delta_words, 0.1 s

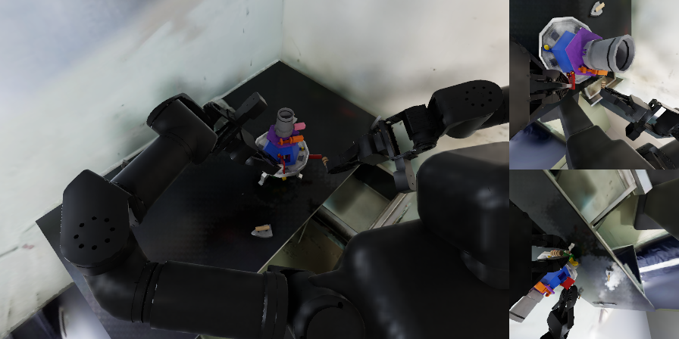R 218 635 430, -62 78 8, -77 -59 -24, 13. L 58 626 425, 72 69 -7, 19 -29 -94, 8. Camera 767, 1 83 56, 100 -1 0

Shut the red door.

R right 0 close 13 L left 6 down 3 away 3 cw 7 tipright 2 close 3
